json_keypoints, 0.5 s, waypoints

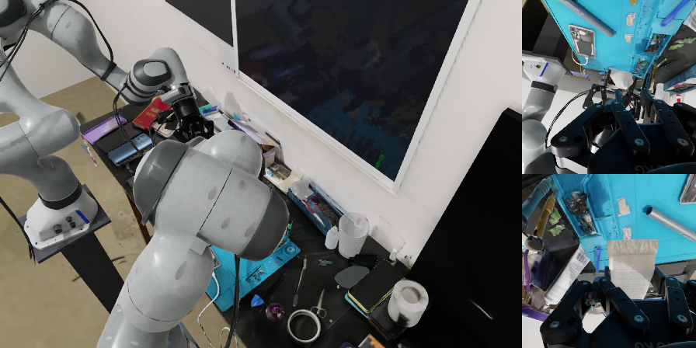R 380 15 122, 11 53 -84, -97 23 1, 56. L 401 112 189, -18 -80 -57, 97 -6 -22, 31. Camera -3 -650 1057, 42 50 -76, 77 -64 0
{"right": {"points": [366.0, -48.2, 222.5, 416.3, 6.8, 121.2, 342.8, 23.8, 122.1]}, "left": {"points": [422.1, 208.3, 258.4, 425.8, 110.9, 183.8, 375.8, 114.0, 195.0]}}

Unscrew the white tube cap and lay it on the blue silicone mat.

{"right": {"points": [366.0, -48.1, 222.4, 396.9, 11.3, 121.3, 361.9, 19.4, 121.7]}, "left": {"points": [410.2, 160.3, 226.5, 414.8, 64.2, 150.2, 364.0, 67.1, 161.4]}}
